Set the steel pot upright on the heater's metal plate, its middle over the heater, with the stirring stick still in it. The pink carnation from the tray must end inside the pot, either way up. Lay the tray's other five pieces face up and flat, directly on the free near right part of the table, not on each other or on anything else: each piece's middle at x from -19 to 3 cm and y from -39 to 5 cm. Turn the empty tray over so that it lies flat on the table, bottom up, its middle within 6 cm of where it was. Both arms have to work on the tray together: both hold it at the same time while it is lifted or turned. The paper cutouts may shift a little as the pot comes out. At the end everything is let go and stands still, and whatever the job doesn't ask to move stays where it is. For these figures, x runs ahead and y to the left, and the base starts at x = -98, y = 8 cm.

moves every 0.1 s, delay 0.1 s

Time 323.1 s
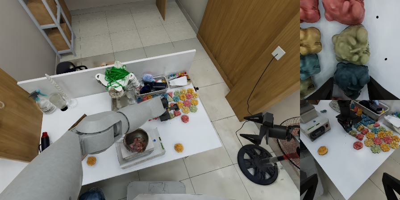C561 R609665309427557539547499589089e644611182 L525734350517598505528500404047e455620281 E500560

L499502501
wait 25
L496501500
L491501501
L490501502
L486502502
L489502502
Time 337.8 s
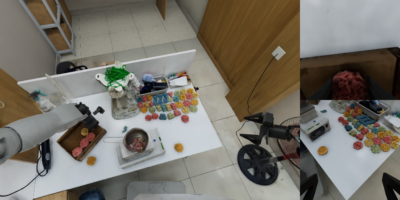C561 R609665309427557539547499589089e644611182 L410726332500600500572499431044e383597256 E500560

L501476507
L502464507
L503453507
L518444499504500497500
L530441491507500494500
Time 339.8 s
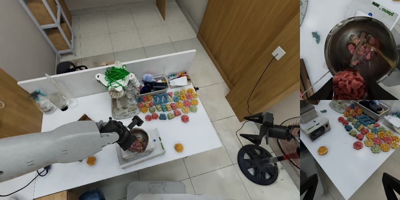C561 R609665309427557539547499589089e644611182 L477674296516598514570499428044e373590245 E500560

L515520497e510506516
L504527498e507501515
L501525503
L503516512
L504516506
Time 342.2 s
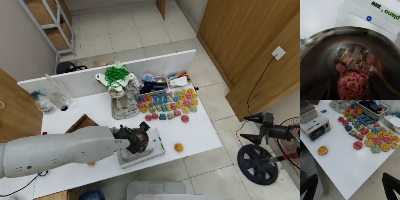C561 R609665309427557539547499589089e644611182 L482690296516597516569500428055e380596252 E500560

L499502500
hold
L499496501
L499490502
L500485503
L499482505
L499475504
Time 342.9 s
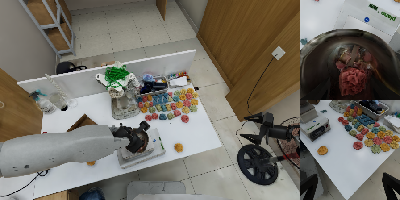C561 R609665309427557539547499589089e644611182 L483686297516597515569499428055e379595252 E500560

L499470503e493485506
L496466504e491481506
L492464509
L475475513502494500500
L460487516502489500500
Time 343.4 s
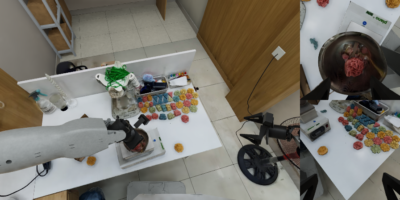C561 R609665309427557539547499588089e644611182 L481671298517597515570499428055e375587252 E500560

L442498519502485500500
L432504520502483499500
L425507523503481499500
L423507524503481500500
L425513521503481500520
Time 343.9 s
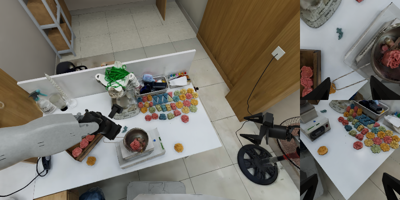C560 R611662311427557539546499589089e647609183 L456667309515596523586499449055e367573240 E500560

L428519520502480499520
L435534516495476500512
L442546512490472501500
L452555512489472500500
L459558510488474499500
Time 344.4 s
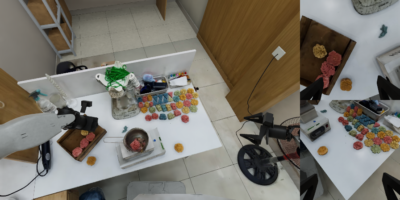C561 R609665309427557539547499589089e644611182 L421683317505598521599498488074e362572234 E500560

L459559510488474500500
L460557511489474501500
L468549509491478500500e519535512
L474542507493482500500e518534508
L483533500494487500500
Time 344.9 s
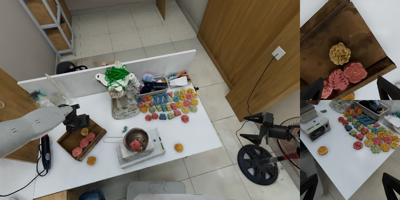C561 R609665309427557539547499589089e644611182 L402706323500600505595498531074e369585241 E500560

L488528494494492500500
L497514495497497500500
L500505499
L500502501
L500502501
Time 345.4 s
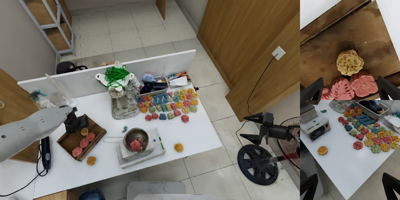C561 R609665309427557539547499589089e644611182 L398715322500600499591501540074e373591243 E500560

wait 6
L498505499
L498508497
L497514497
L499519497
L500522498
L501524497e511521498
L501522497e511521496
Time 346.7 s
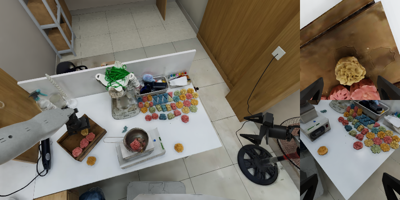C561 R609665309427557539547499589089e644611182 L398720322500600500591500541074e375594244 E500560

L501521493
L501517491
L500509498
L499504500500501499495
L499502500500501500495
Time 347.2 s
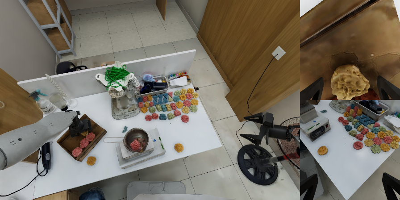C561 R609665309427557539547499589089e644611182 L398726321500600500591500542073e378599244 E500560

L498502499500501500490
L499502499500500500490
L498502499499500500490
L499502499499500500490
L499502500500500500490
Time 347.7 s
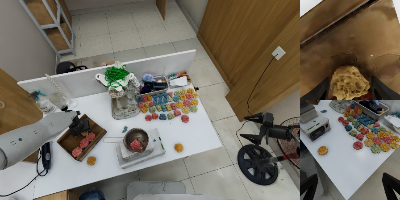C561 R609665309427557539547499589089e644611182 L398727321500600499591500541055e378600244 E500560

L501502500500500500490
L501502500500500500490
L501501500500500500490
L501501500500500500495
L500502500500500500495
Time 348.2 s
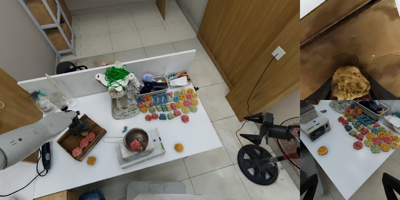C561 R609665309427557539547499589089e644611182 L398727321500600499591500541047e378599244 E500560

L499502500500500500495
L500501500500500500505
hold
hold
L499502500
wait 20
L501496502
L501490503
L498482504
L498477506
L495465506
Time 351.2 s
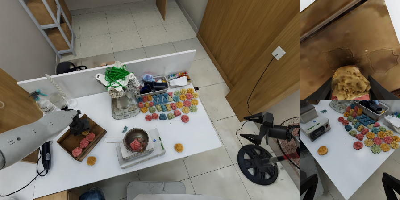C561 R609665309427557539547499589089e644611182 L399723322500600499591500541048e377598243 E500560

L496457504e483483486
L514454503503510499500e484482486
L529459500505520500500
L546468491504529500500
L556470495505531498500
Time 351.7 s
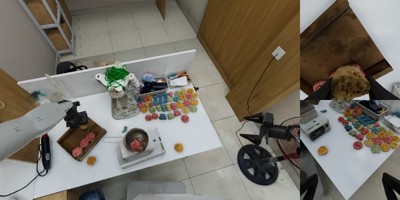C561 R609665309427557539547499589089e644611182 L406703324500600503597500524048e370589239 E500560

L559467501507532498500
L557467502507532499500
L555468502507532499500
L555470501507531499500
L558473503507531499500
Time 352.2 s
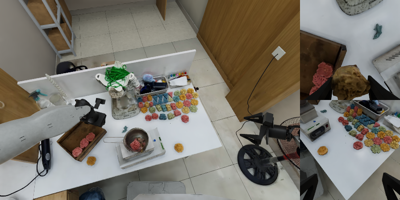C561 R609665309427557539547499589089e644611182 L432690323506599512596498472048e370587241 E500560

L562476505506531499500e509497527
L567482509504518499500e519507536
L573484514502507499500e528517541
L582487519502503498500
L583493517501502498500
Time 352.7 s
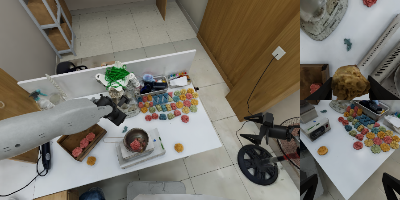C561 R609665309427557539547499589089e644611182 L464680326511598516580501440048e378590254 E500560

L579502513e548524546
L579507513e553521547
L581515510499501501500e560523545
L584523505498501502500e568526543
L581538494496500503500e573528537
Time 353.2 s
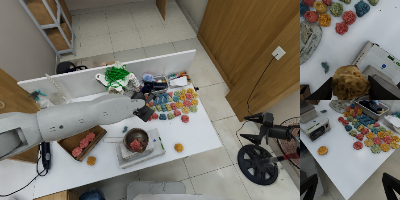C561 R609665309427557539547499589089e644611182 L496681330512598515579500439048e398600272 E500560

L580551483493500505500e578529532
L579559476492500506500e583530527
L580564473492500506500e589530523
L580569472492500506500e594531517
L580573470492500507500e599533509
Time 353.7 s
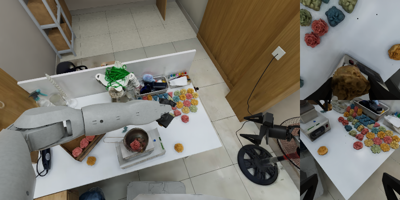C561 R609665309427557539547499589089e644611182 L517695326507599508579500439048e419608281 E500560

L569576472493500506500e594533501
L559579474494500505500e588534492
L545575479496500504500e575531486
L532570484497501503500e561529482
L518554489e543523482
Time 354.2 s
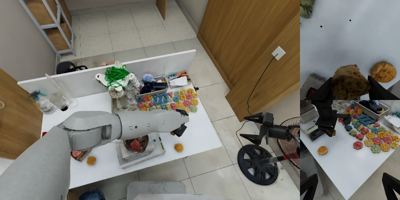C561 R609665309427557539547499589089e644611182 L538721319501600501579499439048e447618282 E500560

L507536493e525516486
L501518496
L497509501
L496505504
L497504502
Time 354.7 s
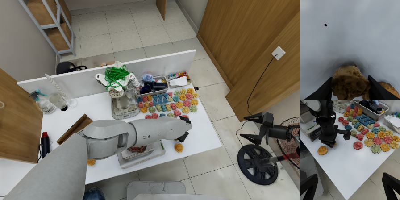C561 R609665309427557539547499589089e644611182 L542733316500600499578499438048e458623277 E500560

L497503501
L498502501
L498502501
L498502501
L498502501
L499502501
hold
L499502500
L499502500
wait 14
L500501500500499500518
L500502500500500500518
L500502500500500500513
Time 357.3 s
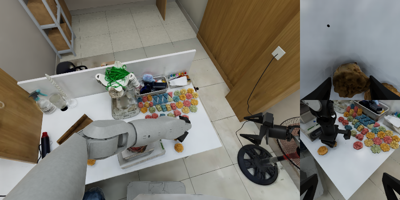C561 R609665309427557539547499589089e644611182 L542734316500600499579500438057e458623277 E500560

hold
hold
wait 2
L500495501
L500489503
L500482504
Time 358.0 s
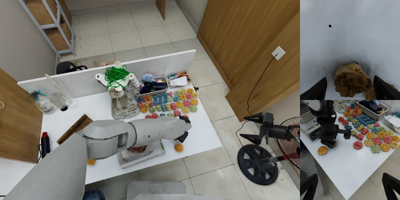C561 R609665309427557539547499589089e644611182 L542733317499600500579500438065e457623277 E500560

L500478505
L498465506
L495456506
L478449511502500497500
L461447518505500496500
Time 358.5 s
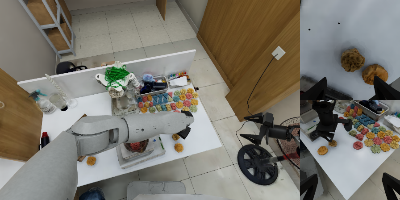C561 R609665309427557539547499589089e644611182 L542717318500600500579499438065e449619280 E500560

L441448523507500496500e426460518
L432447526507499496500e420452516
L428442530509499495500e418448510
L427438530509499494500e418449500
L420441523508500494500e414451487
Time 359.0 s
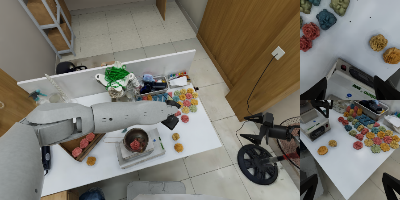C560 R611662311427557539546499589089e647609183 L526696326505600507579500438065e428605286 E500560

L410446517508500494500e410451475
L398458508506499496500e408454462
L388466499504499497500e407455451
L380476490503499499500e408456440
L372482483e409456430
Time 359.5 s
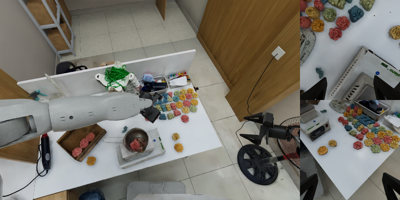C560 R611662311427557539546499589089e647609183 L499681332512598514579499439065e401591279 E500560

L365492478e414458423
L360501474e419459417
L357516473497487501500e431469418
L357531471493474502500e443479422
L361548471490463503500e458490432
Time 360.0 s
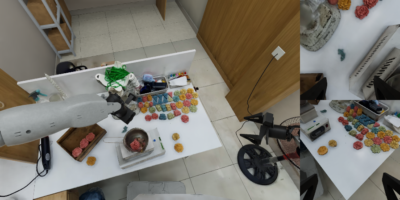C560 R611662311427557539546499589089e647609183 L468680329512598516582499442065e382582263 E500560

L370560473489456504500e472500446
L385566476488455505500e486508463
L408565479488460504500e497515479
L442551484491471502500
L463537492494479502500
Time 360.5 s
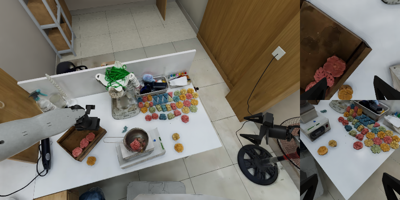C561 R609665309427557539547499589089e644611182 L416706319501600504600499502065e370585245 E500560

L480523499497486500500
L486516500498491500500
L492509499499495501500
L497506498
L501503499
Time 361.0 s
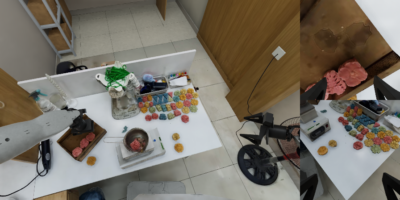C561 R609665309427557539547499589089e644611182 L407714318499600499598501521065e372589244 E500560

L502502500
L502502500
L502502500
L501502500
L500502499
hold
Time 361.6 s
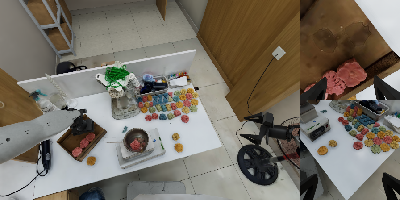C561 R609665309427557539547499589089e644611182 L408714318499600499598501521065e372589245 E500560

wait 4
L500505500500500500506
L500508500500500500506
L501515500
L502519500
L502522500
L502523498
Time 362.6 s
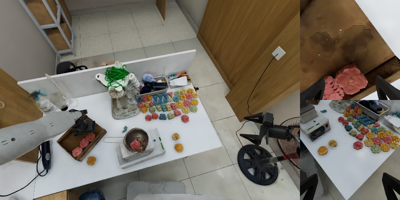C561 R609665309427557539547499589089e644611182 L408719319500600500598500522070e374592246 E500560

L501520498
L501517499
L501512497
L501508495
L502504494
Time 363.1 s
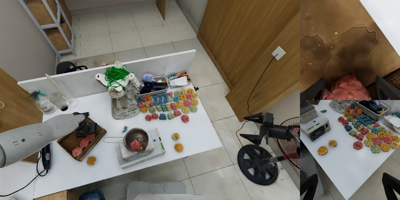C561 R609665309427557539547499589089e644611182 L408725318500600500598500522070e377595247 E500560

L501503494
L500502497
L500502498
L499502498500501500495
L499502498500501500495
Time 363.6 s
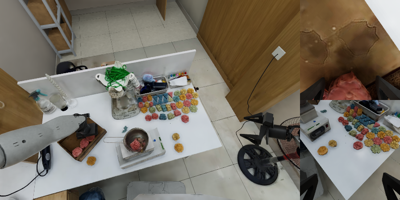C561 R609665309427557539547499589089e644611182 L409726317500600499598500522069e377596247 E500560

L499502498500501500490
L500502499500500500490
L500502499500500500490
L500501499500500500490
L500501499500500500490
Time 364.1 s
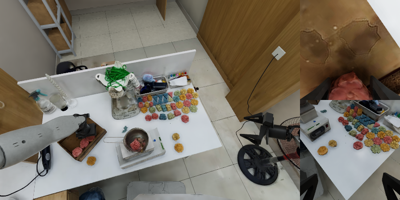C561 R609665309427557539547499589089e644611182 L409726316500600500598500522054e377596246 E500560

L500502500500500500495
L499502500500500500495
L500502500500500500495
L500501501500500500505
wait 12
L500502500
L500502500
hold
hold
hold
hold
hold
hold
hold
hold
hold
L500496503
L500490506
L499484507
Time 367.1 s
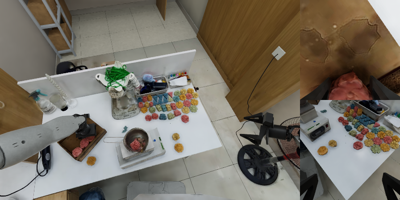C561 R609665309427557539547499589089e644611182 L409726316500600499598500521053e377596246 E500560

L499480509
L500468509
L500458506
L512449506503509499500
L521446507506519499500
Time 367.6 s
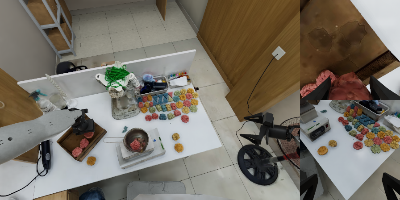C561 R609665309427557539547499589089e644611182 L410712318500600499598500519053e372589245 E500560

L535447506509527499500
L543449506510530498500
L548454506510532498500
L549459505509532498500
L556467508507525498500
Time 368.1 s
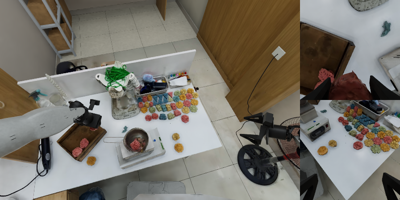C561 R609665309427557539547499589089e644611182 L429687322505599514595499470053e367579243 E500560

L562473510505517499500
L571485512502511499500
L581493512501509498500
L584498513500507498500
L582500513500507499500
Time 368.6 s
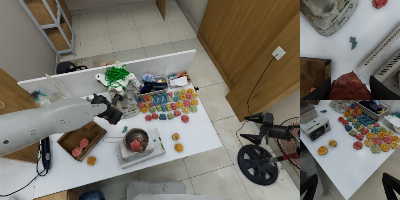C561 R609665309427557539547499589089e644611182 L459678326510598517585501448053e375584254 E500560

L582501513500507499500e547522551
L583502516500507500500e552518553
L587508517500506500500e561519554
L590516517500506500500e569522552
L589532515497504502500e580526550
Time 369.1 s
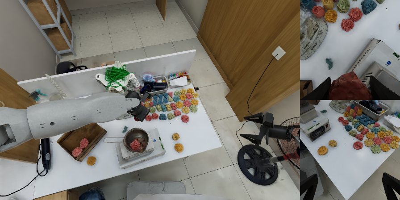C561 R609665309427557539547499589089e644611182 L490680331512598516581500441053e394593273 E500560

L589548511494503505500e591530546
L589561509492502506500e602534541
L592570509491501507500e614537535
L594579508491501508500e625540527
L597588506490501509500e638542518
